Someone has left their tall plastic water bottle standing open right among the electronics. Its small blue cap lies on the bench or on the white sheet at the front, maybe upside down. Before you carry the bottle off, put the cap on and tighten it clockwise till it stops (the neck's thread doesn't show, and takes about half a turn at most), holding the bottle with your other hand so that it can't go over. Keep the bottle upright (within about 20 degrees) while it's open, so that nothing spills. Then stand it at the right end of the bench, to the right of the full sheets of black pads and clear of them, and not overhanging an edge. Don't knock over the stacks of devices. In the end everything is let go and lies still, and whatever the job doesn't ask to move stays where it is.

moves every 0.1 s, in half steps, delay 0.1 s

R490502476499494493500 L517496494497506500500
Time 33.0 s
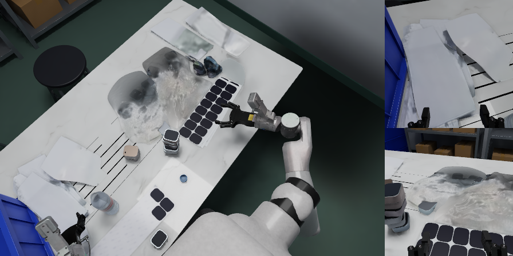C565 R525739378409526533534501594070e588728277 L395746277452559564579498561070e465734172

R480506452499488487500 L535490487496512499500
R470508425497480480500e558468479 L552484479492518497493
R466512410496476476500e575456482 L562482472489522497494e476470445
R466516398496472470500 L561482473490524499492e465462439
R463516398494474472500 L554486472489524500495
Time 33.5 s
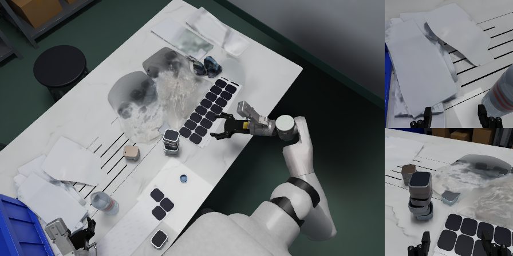C565 R518741361411543518519499598070e597722274 L408743273464565567588499548064e460729164

R459518402496474473500e559452506 L547492482487526499495
R457522404497472475500e561450521 L538494487486526500500
R459540408499472470491 L528496489486526503500
R453548417501474470491 L528494491487528501500
R449548421501474473486 L528494489487528499500e429426475
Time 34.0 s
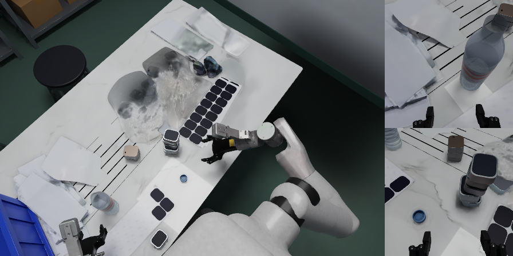C565 R508750338423564498497499600063e607714279 L420741270482573566597501525059e447716154

R448546425501474476491e507488572 L525496486486528500500e428416476
R455536443501480482490e501492566 L523498480484528501494
R469528458501484484494 L524496479486526500494
R480514477503490492500 L523494477486526500494
R486506489501494496500 L521494476487526501500e452398489
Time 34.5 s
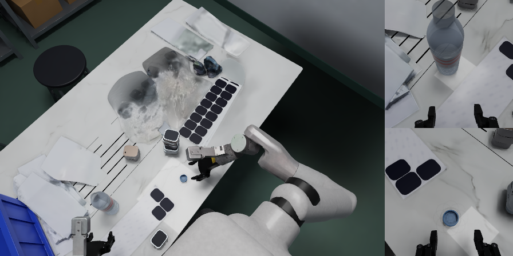C565 R499759325435575487482501598050e608713290 L428740265500580560600500501053e433699150

R493500496 L511494480490520501500e459406490
L504498479490514501500
L503498489496508501500
L500498494497506503500
Le492478503
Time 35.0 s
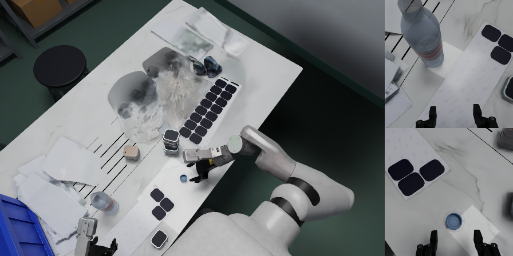C565 R498759325436576487481501598050e607713292 L430739262506584554599500488052e427685148

Le493482501
L494500500
hold
hold
hold
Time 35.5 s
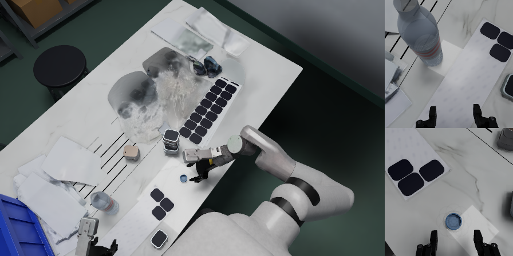C565 R498759325436576487481501598050e607713292 L430739262506584554599500488052e427683149

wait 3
R489514497
R476528496
R466544494
R462548496
R469546494
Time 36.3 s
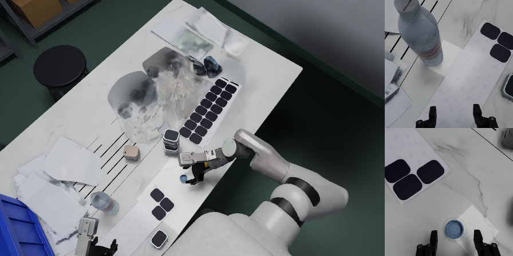C565 R492766323436576487481501598050e604716293 L430739262506584554599500488052e427683149

R477538497
R490530499
R496522501
R499516501
R499512501
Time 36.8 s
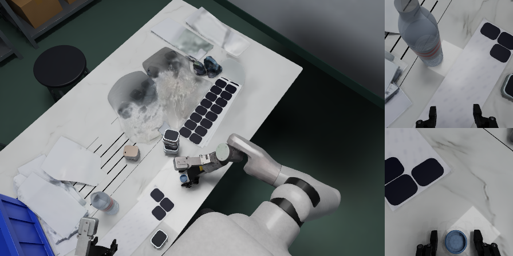C565 R490773323436576487481501598050e600719292 L430739262506584554599500488052e427683149

R500506500501500501460
R500502500501500501460
R501502499500500500461
R500502500500500500471
R500502500500500500471
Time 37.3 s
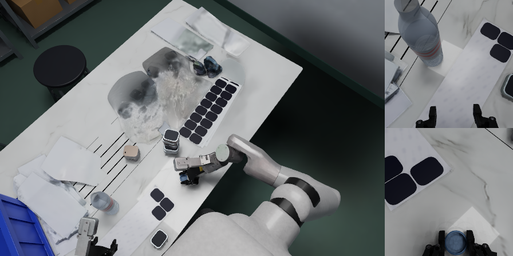C565 R490774323436576487480500598029e600719292 L430739262506584554599500488052e426683149

R500502500500500500471
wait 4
R501476499496500501490 L501486504501512501500
R500450497493498504490 L503474506501526504500
R497424494486494514490 L496462507501538510500
R497416489479490521490 L493454510500544511500
R497418489472488528490 L490448510501546513500
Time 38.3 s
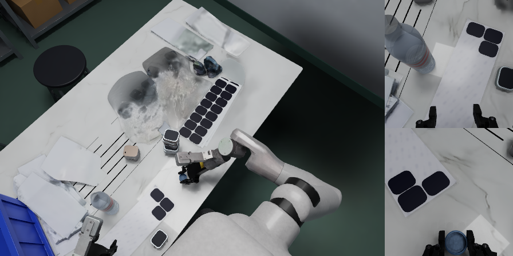C565 R489761321430567476476510597029e601718293 L431733263517585551593504462052e424682152

R497422486466488531490 L492446511504548513500
R497426489466490531490 L490450504503548511500
R496424487466488531490e504490524 L490450501503548511500
R496422487465488533490e506486534 L484452499503548511500
R501428487468486530490 L482452496503550511500e476444524
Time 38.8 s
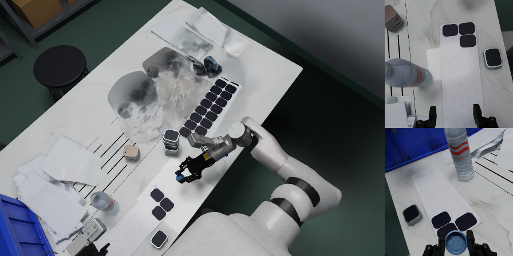C565 R488741315419532450459530586029e600718295 L430721263531586541566513426052e418680159

R499426484466486531490 L486454506507544507500
R493422484465488533490e487504521 L489452508511542506500
R484422484462494530490e493500516 L509454537524530499500
R482426484462498524490 L530458561533520490500
R470422482459506521490 L554462571535518482500
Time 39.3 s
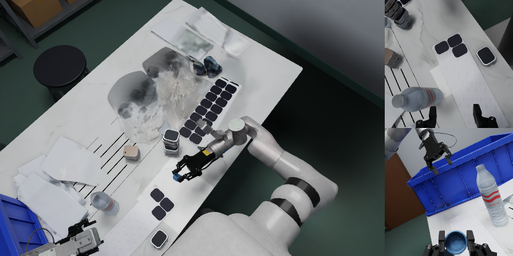C565 R486721311420492440443544570029e598719297 L433711270545578544539527412052e414671164

R463418480456512518490e490516465 L561460575538516476500
R462414476453512518490e493514459 L561454569540514474500
R465420473453510516490 L558450564540514474500
R465416473453512518490 L554444554540516474500
R465414476453512518490 L552440547541516473500
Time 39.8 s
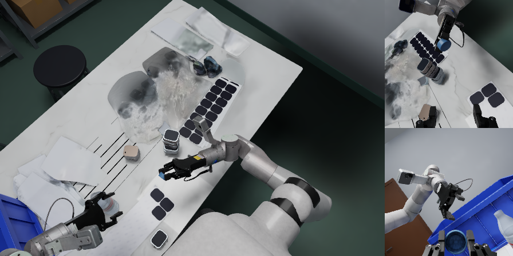C565 R476701307418459460443561555029e593724285 L449697287566547559535550421052e412675170

R466414477453512518490 L545438537541514473500
R466412477453512518490 L544436530540514474500
R475428480462510516490 L531448520530512479500
R483446486473506513490 L523462511521508484500
R492466494483504509490e497498486 L513478507514504491500
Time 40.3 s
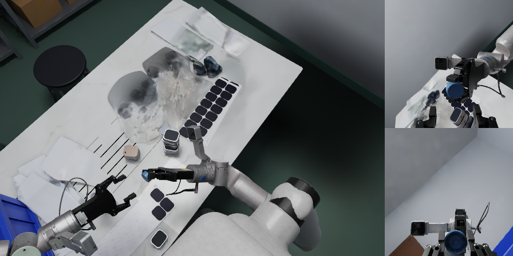C565 R468684303421440486440570537029e585728268 L458682294579513560539565435052e411680175

R496478496490504504490e510498507 L508486503508502494500
R500492494 L503494503
R501494496
R503496500
R503496500
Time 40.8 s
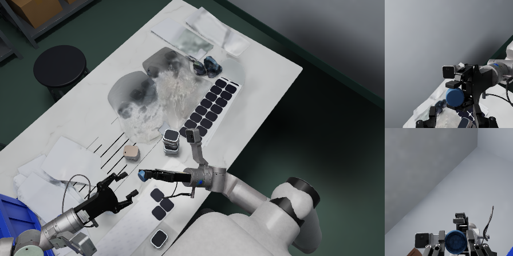C565 R467682302422438490439571535029e585728267 L459681295580509560540566437052e411682177

R503496500
R503496500
R503496500
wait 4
L508502506
L518502513
L533504518
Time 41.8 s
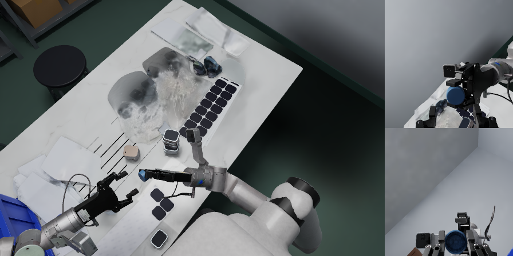C565 R467681302422438490439571535029e585728267 L460681296579509561540567437052e410682178

L541504521
L540506517
L533504513
L518504507499502501460
L510504501499502501460
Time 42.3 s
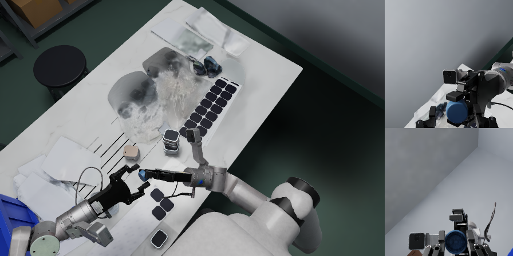C565 R467681302422438490439571535029e585728267 L467681300579509560540567437041e410684182

L504502499500502500460
L500500500500500500472
L500500500500500500472
L500500500499500499472
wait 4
R499500499500500500519
R499500499500500500519
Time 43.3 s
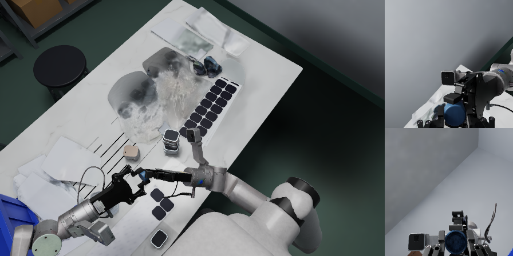C565 R467681302422438490439571536030e585728267 L468682300580509560540566436030e410684183

R500500500500500500517
R501500501500500500505
hold
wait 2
R510510501 L493500496
R520518503 L487500490
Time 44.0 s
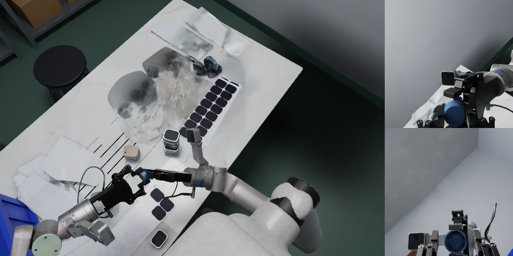C565 R468681302423437489438570535047e586728268 L468682300580509559540566436030e410683181

R516538504511502494500 L476504487492494503490
R507550501523502491500e525492534 L469510486483488506490
R492562497535502484510e518498549 L466518486472482509490
R479566496545502480510 L466526489463478509490
R475564497549504482513 L467528487460476509490
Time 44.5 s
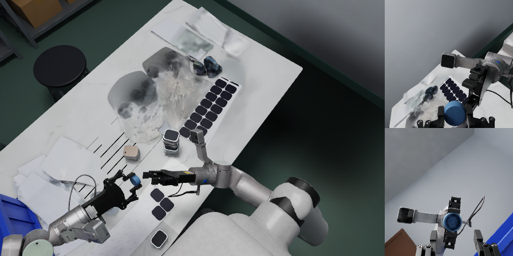C565 R468694301417449478446566552056e590726274 L460686298571526565545554429030e410679177

R472564497549504482508 L467530487459476510490
R467566496549504482509 L467530487458476511490
R466566497549504482506 L469530489459476510490
R456566499549504482505 L469530489459476510490
R448566499549504482500 L470530490459476510490
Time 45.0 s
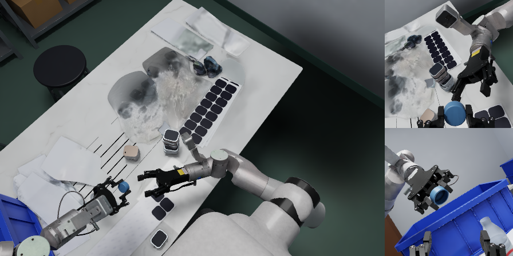C565 R460712300409478465459544580068e589727286 L450696294553557563560529425030e410673176

R441564500548502483500 L465528493460476511490
R438564500548502483500 L458528494460474511490
R436564501549504482500 L449528497462472513490
R436562499549502482500 L445528496463470514490
R449546500538502487500 L442528496465470513490
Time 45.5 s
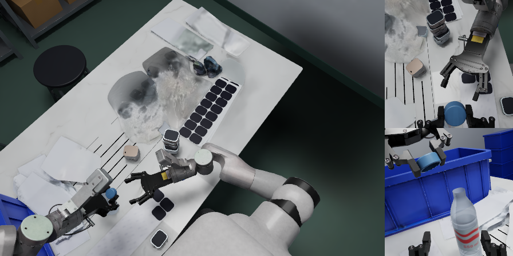C565 R445731300407511465466512593069e582728296 L438704292531582548576510436030e408666185

R462532501528502491500e465508516 L443530497463470511490
R475520500517500494500e476506504 L442530496462470513490
R482508499508500497500 L443530497463470514490
R492502500 L453522499472476511490e518390541
L450514496477480514490
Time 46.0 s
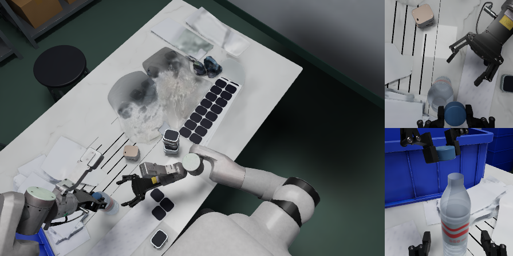C565 R439736300408521468467500594069e576729300 L425713291513596525590499456030e408653197

L470506499487488507490
L482504499492494506490
L493502499e507480507
hold
hold
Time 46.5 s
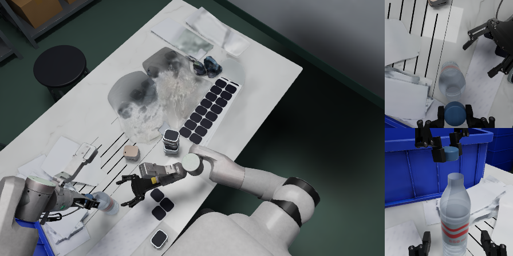C565 R439736300408521468467500595069e576730300 L421714290508598519592500461030e411643201

hold
hold
R477506494
R455512489
R441514483
R434512482
